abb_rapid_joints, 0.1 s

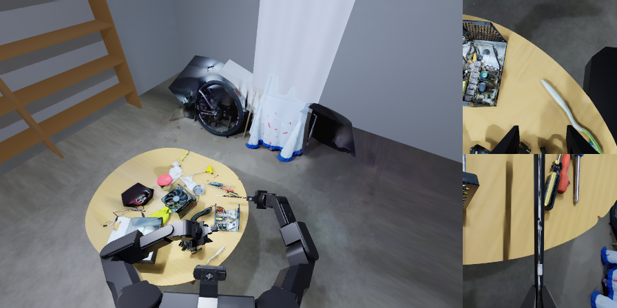R joints -53 27 41 -59 14 57 4, 617 -180 96, 49 49 -72, 84 -4 54, 4. L joints 47 -38 -57 121 60 -13 -73, 334 42 194, 18 -55 -82, -98 -15 -11, 33. Camera -82 -57 1214, 69 1 -73, 4 -100 2
T_ROB_R: MoveAbsJ [-52.9,26.6,40.6,-59.0,14.2,57.3,4.2], vmax, fine, tool0;
T_ROB_R: g_MoveTo 3.5;
T_ROB_L: MoveAbsJ [47.0,-37.8,-57.5,121.2,59.7,-13.3,-72.6], vmax, fine, tool0;
T_ROB_L: g_MoveTo 33.4;

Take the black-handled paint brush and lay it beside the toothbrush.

T_ROB_R: MoveAbsJ [-42.1,31.6,33.1,-83.9,6.9,56.3,17.0], vmax, fine, tool0;
T_ROB_R: g_MoveTo 0.0;
T_ROB_L: MoveAbsJ [54.3,-37.0,-59.6,113.9,62.4,-22.8,-70.7], vmax, fine, tool0;
T_ROB_L: g_MoveTo 33.8;
